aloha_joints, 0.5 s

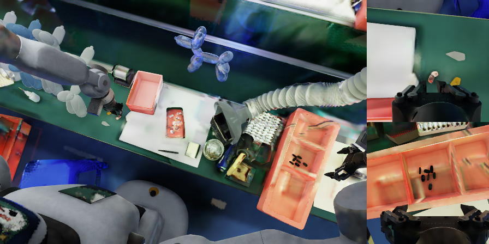R joints -125 -41 22 49 67 21 -63, 437 -671 150, 4 10 -99, 94 -35 0, 100. L joints 128 71 -44 -107 2 -14 22, 394 203 24, 0 0 -100, -9 100 0, 21. Camera 144 -198 966, 31 11 -94, 33 -95 0
[2.237, 1.232, -0.772, -1.866, 0.035, -0.238, 0.389, 0.21, -2.174, -0.718, 0.378, 0.848, 1.175, 0.373, -1.106, 0.98]

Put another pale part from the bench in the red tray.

[2.274, 1.225, -0.789, -1.845, 0.049, -0.229, 0.400, 0.13, -2.174, -0.718, 0.378, 0.848, 1.175, 0.373, -1.106, 1.00]
